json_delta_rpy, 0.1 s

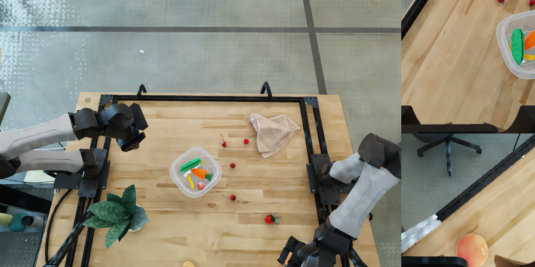R -285 -305 62, -35 25 -91, 62 78 -3, 74. L 90 280 140, 23 -45 -86, -89 -45 0, 45. Camera -279 6 1035, 42 2 -91, 3 -100 -1

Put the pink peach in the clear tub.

{"right": {"position": {"x": 0.2, "y": -0.2, "z": -4.7}, "rotation": {"roll": -0.4, "pitch": -0.9, "yaw": 0.0}}, "left": {"grip": 0.60}}
